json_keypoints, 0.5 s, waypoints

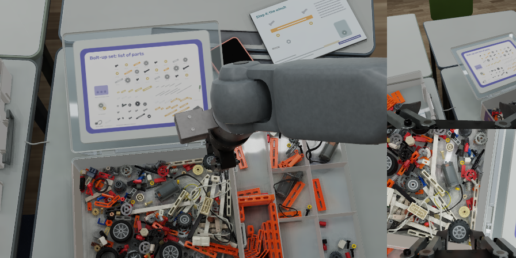R 432 30 110, -1 12 -99, 98 18 1, 29. L 304 438 322, 76 -31 -57, -39 -92 -1, 101. Camera 117 82 1223, 32 -2 -95, -6 -100 0
{"right": {"points": [433.6, 14.8, 229.5, 408.4, 25.4, 110.2, 456.3, 34.0, 110.7]}, "left": {"points": [212.5, 474.8, 391.0, 280.2, 381.7, 321.7, 326.9, 493.3, 322.9]}}

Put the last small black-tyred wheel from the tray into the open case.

{"right": {"points": [408.0, 51.1, 198.6, 397.2, 71.7, 80.5, 416.9, 75.1, 81.0]}}
